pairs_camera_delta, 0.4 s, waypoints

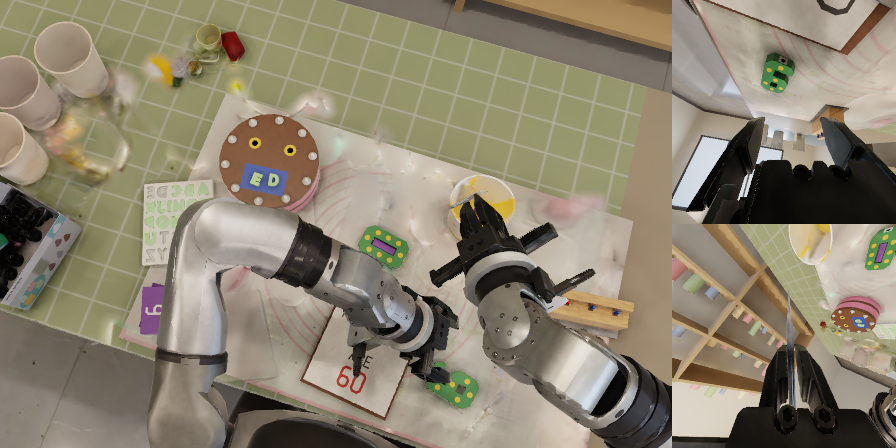R 138 -18 673, -8 -66 75, -73 55 40, 8. L 140 157 827, 58 42 69, 19 -90 38, 61. Camera 924, 0 -25 -97

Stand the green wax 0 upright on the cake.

R: grip=-8 | L: position x=+9 y=-45 z=-22 rotation rx=-19.3 ry=+2.0 rz=-32.0 grip=+1
